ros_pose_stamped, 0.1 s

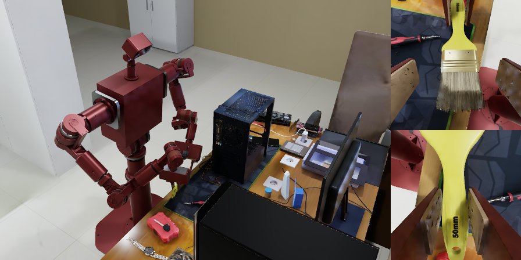R 341 -87 85, -5 17 -98, 96 27 0, 21. L 315 10 111, 19 -67 -72, -96 -28 0, 67. Base. Camera 1116 -1092 1292, -45 69 -56, 84 55 0
right_pose: {position: {x: 0.3411, y: -0.0867, z: 0.0853}, orientation: {x: -0.602, y: -0.794, z: -0.051, w: 0.071}}
right_gripper: {position: 0.0206}
left_pose: {position: {x: 0.3148, y: 0.0104, z: 0.1110}, orientation: {x: 0.741, y: -0.556, z: 0.301, w: 0.227}}
left_gripper: {position: 0.0673}
base: {forward: 0.0000, left: 0.0000, turn_left: 0.000}

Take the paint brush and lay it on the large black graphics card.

right_pose: {position: {x: 0.3411, y: -0.0867, z: 0.0853}, orientation: {x: -0.601, y: -0.794, z: -0.051, w: 0.071}}
right_gripper: {position: 0.0000}
left_pose: {position: {x: 0.3186, y: -0.0047, z: 0.0962}, orientation: {x: 0.741, y: -0.556, z: 0.301, w: 0.227}}
left_gripper: {position: 0.0682}
